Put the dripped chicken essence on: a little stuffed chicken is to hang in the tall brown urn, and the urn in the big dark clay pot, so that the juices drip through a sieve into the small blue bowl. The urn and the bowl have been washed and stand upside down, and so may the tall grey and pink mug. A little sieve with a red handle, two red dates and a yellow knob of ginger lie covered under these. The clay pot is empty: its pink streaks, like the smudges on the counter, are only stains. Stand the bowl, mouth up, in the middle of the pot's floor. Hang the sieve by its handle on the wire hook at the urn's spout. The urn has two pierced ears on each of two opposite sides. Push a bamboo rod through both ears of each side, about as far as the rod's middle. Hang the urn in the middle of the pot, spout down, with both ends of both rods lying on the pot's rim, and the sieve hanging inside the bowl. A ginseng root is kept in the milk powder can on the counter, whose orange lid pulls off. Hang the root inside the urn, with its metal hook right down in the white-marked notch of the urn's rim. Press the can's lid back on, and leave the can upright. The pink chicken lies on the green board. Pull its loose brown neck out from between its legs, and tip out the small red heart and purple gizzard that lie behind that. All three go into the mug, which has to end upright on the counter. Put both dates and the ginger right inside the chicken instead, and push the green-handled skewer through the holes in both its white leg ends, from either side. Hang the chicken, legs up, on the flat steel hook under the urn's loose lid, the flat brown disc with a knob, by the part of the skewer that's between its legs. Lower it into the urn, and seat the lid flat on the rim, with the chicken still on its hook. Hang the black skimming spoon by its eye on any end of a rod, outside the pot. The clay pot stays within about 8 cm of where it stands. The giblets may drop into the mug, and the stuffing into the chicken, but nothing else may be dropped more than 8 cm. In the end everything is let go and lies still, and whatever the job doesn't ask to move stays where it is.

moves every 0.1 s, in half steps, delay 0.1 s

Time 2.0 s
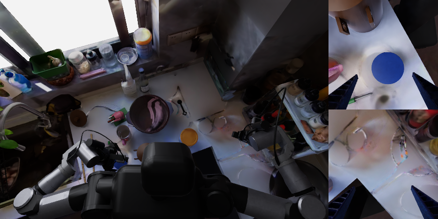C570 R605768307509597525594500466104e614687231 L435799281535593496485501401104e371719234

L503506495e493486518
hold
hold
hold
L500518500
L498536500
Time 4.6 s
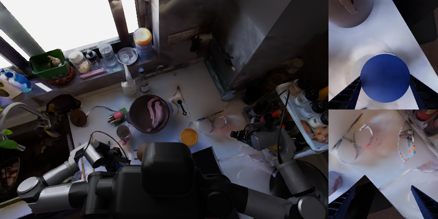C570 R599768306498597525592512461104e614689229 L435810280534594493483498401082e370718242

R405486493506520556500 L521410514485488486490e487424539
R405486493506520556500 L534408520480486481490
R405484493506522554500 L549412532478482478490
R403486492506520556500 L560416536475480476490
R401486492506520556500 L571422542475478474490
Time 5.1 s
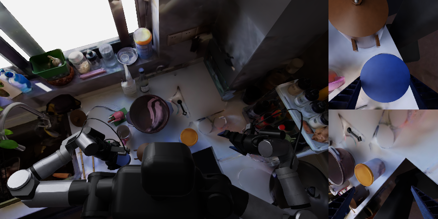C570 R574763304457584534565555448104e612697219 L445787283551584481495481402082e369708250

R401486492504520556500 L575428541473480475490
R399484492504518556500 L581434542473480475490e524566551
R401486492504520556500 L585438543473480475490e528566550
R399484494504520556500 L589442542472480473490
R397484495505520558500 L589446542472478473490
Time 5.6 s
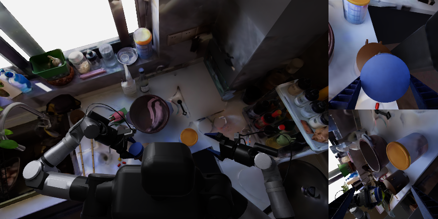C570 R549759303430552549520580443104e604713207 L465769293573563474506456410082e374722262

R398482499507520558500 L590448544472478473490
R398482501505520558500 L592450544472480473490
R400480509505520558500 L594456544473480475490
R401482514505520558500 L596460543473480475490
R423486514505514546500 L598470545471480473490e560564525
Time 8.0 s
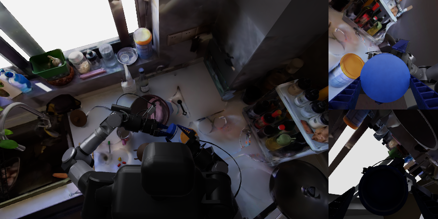C570 R507752315429495570449572453104e576749204 L509753313598516486505419442082e397747277

R500500502500500498460
R500500500500500500460
R500500500500500500469
R500498500500500500469
R500498500500500500469
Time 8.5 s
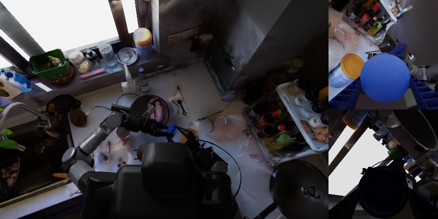C570 R506753315429495570449572453082e577749205 L509753313598516486505419442082e397747277

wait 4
L500500500500500500520
L500500500500500500520
L500500500500500500517
hold
hold
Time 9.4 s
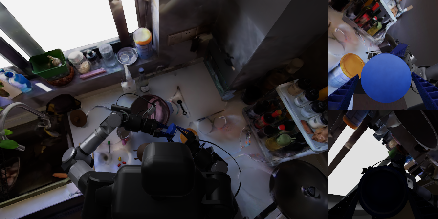C570 R506752315429495570449572453082e578749205 L509753313598516486505419442100e397747276

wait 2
R516510487506494487490 L472494503
R530520474510488476490 L447490508
R512526498513480463490 L425492514500494508500
R482528526518476456490 L419494515499492516500
R467520541522472453490 L415498512501488528500
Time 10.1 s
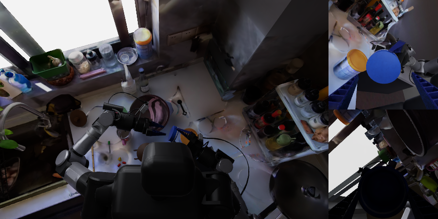C570 R508757314422505562470584454082e586746211 L497751315597520488509419443100e390742274

R464522537520472454490 L411502513503484536500
R465520539521472451490 L408506511503484540500
R463522540521472451490 L407510513503484540500
R463520540522472453490 L407512513504482542500e460422473
R462522538520472454490 L407514513502482542500
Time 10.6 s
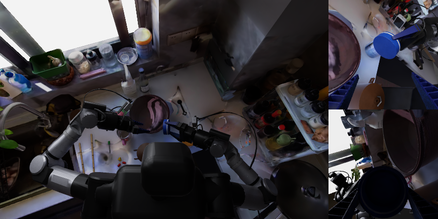C570 R500763324417532545519593469082e603740245 L473753319586551502544428446100e376722267

R465522539521472451490 L408512511501484540500
R465522541521472451490 L407514513502484542500
R463520541520472454490 L406516511502484542500
R463522541520472454490 L406514511502482542500
R465524541520472454490 L428512507502486532500
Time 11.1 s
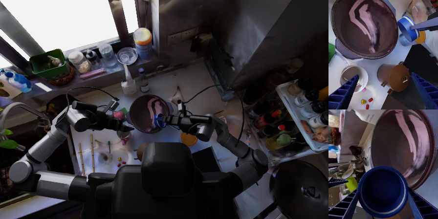C570 R491770334427560533562578495082e596737276 L449757323559579515576452455100e370703262

R465524539520472454490 L450506505502492522500
R467526539519474452490 L476504502500496510500
R467528539519474452490 L494500499
R469530538519472452490
R470532538519472452490
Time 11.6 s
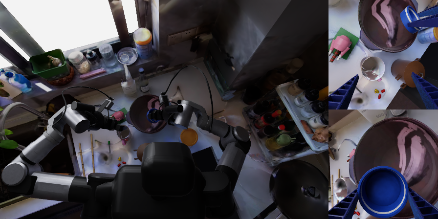C570 R483776343448580530585548522082e578730298 L440758324547586519584463459100e370695260

R474538535519474452490
R477542531519474452490
R486536521515480463490
R492526514511486473490
R500514508505494485490
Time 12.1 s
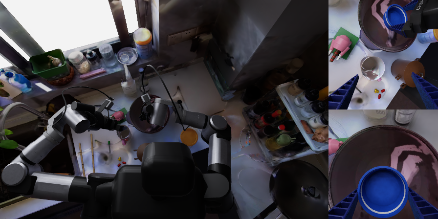C570 R476785350474590536588506547082e554724309 L440758324547586519584463459100e370695260

R498504502
hold
hold
hold
R500528500500500502490
R500556502
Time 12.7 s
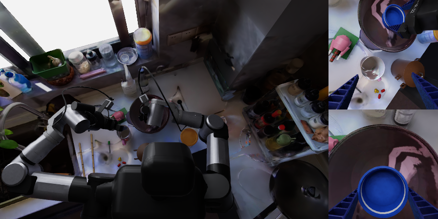C570 R476788352479590537587500550082e550724309 L440758324547586519584463459100e370695260

R503576495498500502490
R502572498
R502570498
R500564498
R501552496
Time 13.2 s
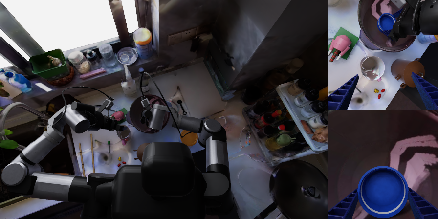C570 R476804352478590538587501550082e551732305 L440758324547586519584463459100e370695260

R502540498
R500524498
R500516498
R498508500500500500522
R500504500500500500522
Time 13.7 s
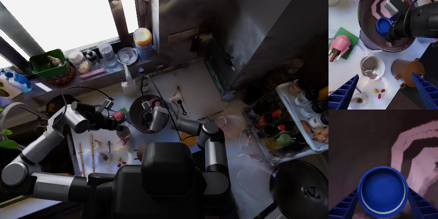C570 R476811351478590537587501550083e550735304 L440758324547586519584463459100e370695260

R498500500500500502518
hold
R500502500
hold
hold
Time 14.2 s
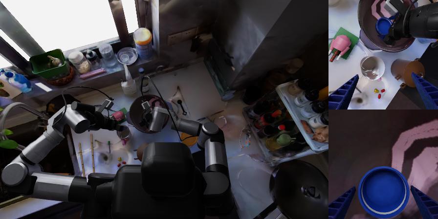C570 R476812351477590537587501550102e550735304 L440758324547586519584463459100e370696260

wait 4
R500482500 L485516507503508504494
R500466500 L470532514505514507494
R500438500 L448554524508520513477
R500422500 L433566531511526514480
R496414503 L427572532509528515469
R496414503 L425574532509528517479
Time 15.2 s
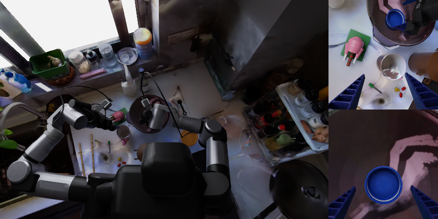C570 R477799351477590537587501550102e551732306 L428770329542589517577475441073e370702262

R498434502 L429576534511528516470
R498452502 L431576533511528516480
R502478498 L443584531511528516482
R500490500 L453590531511528516491
L471572522506522511495
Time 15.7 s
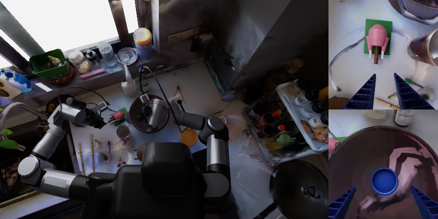C570 R476787351477590538587502550102e551726308 L412790338532593517560494420034e372713265

L485552515503514507500
L494526509503508504500
L498510502
hold
hold
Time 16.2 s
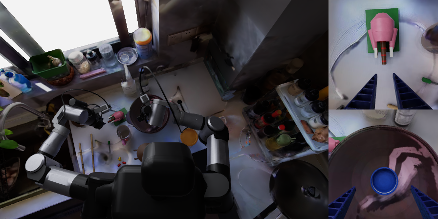C570 R476787351477590537587501550102e551726308 L408799340530594517552499415031e375719267

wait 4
L507514503
L511528506500498500500
L511536506
L509534506
L509534506
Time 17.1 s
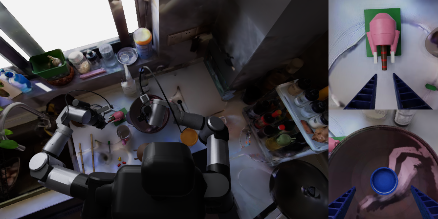C570 R476787351477590537587501550102e551726308 L411804342530594517553499415031e376723269

L509532506
L507524503
L505514503
L500506502500500502469
L498502502500500502469
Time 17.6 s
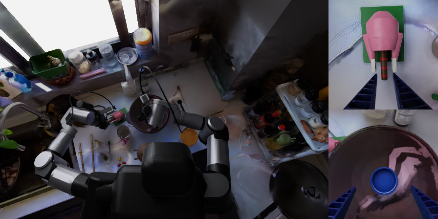C570 R476787351477590537587501550102e551726308 L412810343529594517553499415025e378727270

L500500500500500500483
L500500500500500500490
L500500500500500500490
L500500500500500500490
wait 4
L486496492
L472492483
L464488480
